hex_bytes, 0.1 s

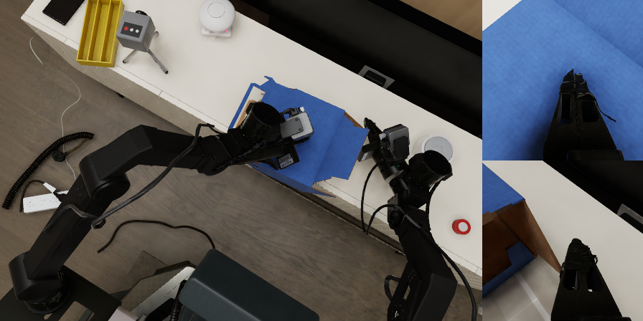R 292 790 235, -32 26 91, 94 -1 33, 0. L 143 758 187, 81 54 25, 30 0 -95, 0. Camera 869, 0 98 18, 100 0 0

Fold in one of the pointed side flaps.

7E87797E78698017D3FFF800800800800800800FFF
